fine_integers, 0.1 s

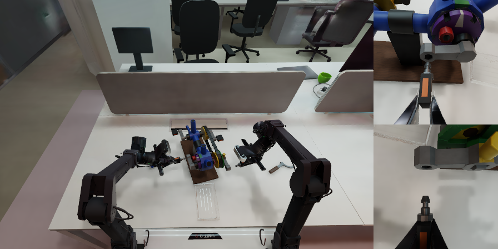R 318 -197 128, -17 46 -87, 96 29 -3, 11. L 337 129 131, 22 -84 -49, -96 -28 6, 11. Camera -120 72 890, 67 0 -74, -1 -100 0
31793,-19741,12803,-16089,-21570,-3805,1136,33741,12894,13108,18420,-13269,10200,1085

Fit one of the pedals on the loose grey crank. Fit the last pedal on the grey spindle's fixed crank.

31450,-18596,13396,-16143,-21375,-4029,0,33754,12826,13232,18337,-13285,10247,0
